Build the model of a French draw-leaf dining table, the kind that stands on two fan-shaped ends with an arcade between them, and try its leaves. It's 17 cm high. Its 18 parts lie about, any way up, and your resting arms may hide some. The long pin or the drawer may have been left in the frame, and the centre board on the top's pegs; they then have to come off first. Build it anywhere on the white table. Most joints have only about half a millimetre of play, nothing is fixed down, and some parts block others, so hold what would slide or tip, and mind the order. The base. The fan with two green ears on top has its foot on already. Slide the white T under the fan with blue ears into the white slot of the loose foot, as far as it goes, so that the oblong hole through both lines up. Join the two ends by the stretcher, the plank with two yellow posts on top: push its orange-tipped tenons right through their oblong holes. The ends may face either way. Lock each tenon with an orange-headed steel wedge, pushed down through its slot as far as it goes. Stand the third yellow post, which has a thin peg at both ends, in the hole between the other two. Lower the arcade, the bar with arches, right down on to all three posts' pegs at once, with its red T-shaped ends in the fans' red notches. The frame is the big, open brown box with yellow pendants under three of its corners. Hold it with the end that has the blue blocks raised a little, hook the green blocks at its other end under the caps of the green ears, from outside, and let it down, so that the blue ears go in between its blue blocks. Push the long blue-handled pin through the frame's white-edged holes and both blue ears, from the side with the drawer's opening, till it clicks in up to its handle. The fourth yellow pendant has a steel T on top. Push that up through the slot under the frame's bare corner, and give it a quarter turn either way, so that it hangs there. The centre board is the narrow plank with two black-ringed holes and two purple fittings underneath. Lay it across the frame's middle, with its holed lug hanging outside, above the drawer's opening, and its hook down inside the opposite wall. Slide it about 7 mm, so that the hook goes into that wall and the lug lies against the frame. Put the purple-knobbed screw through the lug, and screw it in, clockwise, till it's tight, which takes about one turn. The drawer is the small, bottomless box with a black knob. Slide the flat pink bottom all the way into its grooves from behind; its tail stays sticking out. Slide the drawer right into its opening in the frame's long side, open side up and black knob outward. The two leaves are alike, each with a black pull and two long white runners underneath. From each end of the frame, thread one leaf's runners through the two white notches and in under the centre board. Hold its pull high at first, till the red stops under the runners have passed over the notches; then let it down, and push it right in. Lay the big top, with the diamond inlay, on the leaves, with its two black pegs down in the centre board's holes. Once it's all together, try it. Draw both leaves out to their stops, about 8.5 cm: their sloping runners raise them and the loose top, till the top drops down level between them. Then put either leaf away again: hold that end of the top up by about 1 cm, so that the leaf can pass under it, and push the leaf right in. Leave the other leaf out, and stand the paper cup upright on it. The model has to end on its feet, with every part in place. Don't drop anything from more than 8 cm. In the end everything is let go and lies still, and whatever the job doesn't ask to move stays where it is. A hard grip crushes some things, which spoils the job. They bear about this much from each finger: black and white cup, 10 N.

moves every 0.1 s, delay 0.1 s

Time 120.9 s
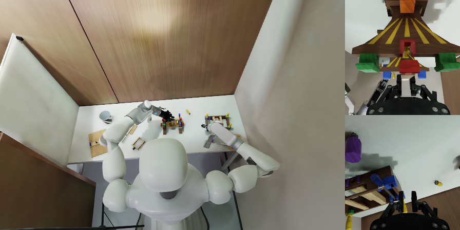C559 R555809405489586550403480514014e613744311 L495798417571570504494500600015e416724345

R506503511500495494500
R507503513501495493500e494508509
R505503512500495494500e494508508
R503503506500497497500 Le497505500
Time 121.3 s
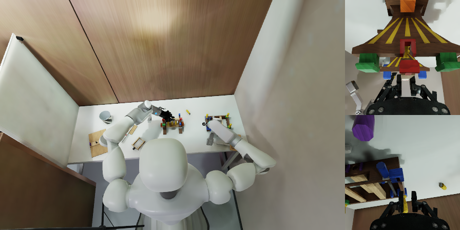C559 R557810411494586550401490505014e610746315 L495798417571571504495500600015e416724345

R503501505500498497500 Le497505500
R503502505500497497500
R503502507500497496500
R503502507500497496500
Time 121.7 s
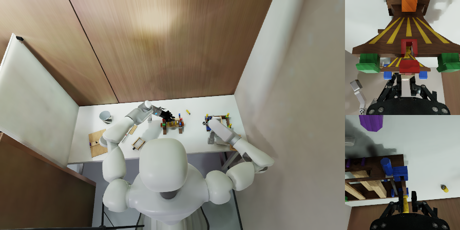C559 R559811413496586550400494502014e609747317 L495799416571570504495500600015e416725345

R503501507500497497500
R503501506500497497500
R502500503
hold
